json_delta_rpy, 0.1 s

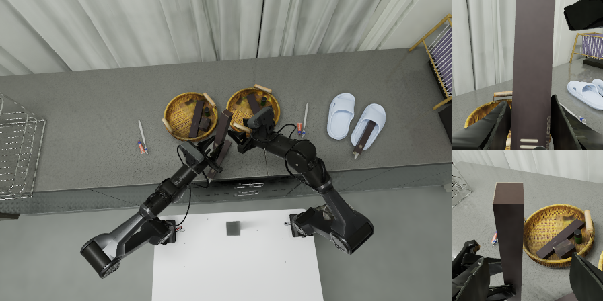R 271 -38 336, 58 72 -39, 65 -69 -32, 60. L 261 30 257, 72 -70 -2, -70 -72 1, 27. Camera -43 -8 1017, 33 2 -94, -5 -100 -3

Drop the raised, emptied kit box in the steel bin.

{"right": {"position": {"x": 0.6, "y": -0.7, "z": -0.6}, "grip": 0.61}, "left": {"grip": 0.25}}
